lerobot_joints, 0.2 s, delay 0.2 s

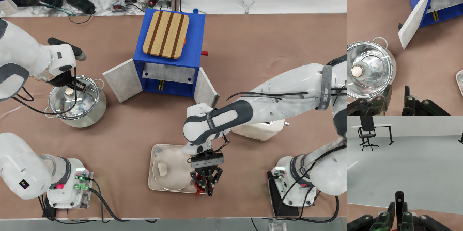R joints 38 18 33 -135 47 107 -146, -83 -115 148, -89 -14 -44, -15 99 -1, 13. L joints -44 -56 6 -153 8 108 -15, 265 362 371, 16 -7 -98, -42 -91 0, 22. Camera -89 23 1036, 35 0 -94, -1 -100 0
{"right_j1.pos": 38.2, "right_j2.pos": 18.2, "right_j3.pos": 33.3, "right_j4.pos": -134.7, "right_j5.pos": 46.5, "right_j6.pos": 106.8, "right_j7.pos": -146.4, "right_grip.pos": 15, "left_j1.pos": -43.6, "left_j2.pos": -55.5, "left_j3.pos": 6.4, "left_j4.pos": -152.9, "left_j5.pos": 8.5, "left_j6.pos": 108.1, "left_j7.pos": -14.8, "left_grip.pos": 25}

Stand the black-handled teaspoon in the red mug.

{"right_j1.pos": 39.1, "right_j2.pos": 21.4, "right_j3.pos": 32.7, "right_j4.pos": -133.7, "right_j5.pos": 42.9, "right_j6.pos": 109.4, "right_j7.pos": -147.8, "right_grip.pos": 0, "left_j1.pos": -43.6, "left_j2.pos": -55.5, "left_j3.pos": 6.4, "left_j4.pos": -152.9, "left_j5.pos": 8.5, "left_j6.pos": 108.1, "left_j7.pos": -14.8, "left_grip.pos": 25}
